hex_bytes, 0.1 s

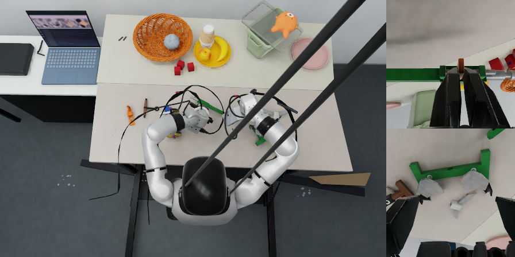R 228 896 339, 26 96 9, -30 0 95, 80. L 46 960 407, 8 79 61, -89 -22 40, 5. Camera 1046, 1 95 31, 100 -1 0

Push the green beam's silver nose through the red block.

88B7FC7F986092F9000108CF82475683C8B885EFFF
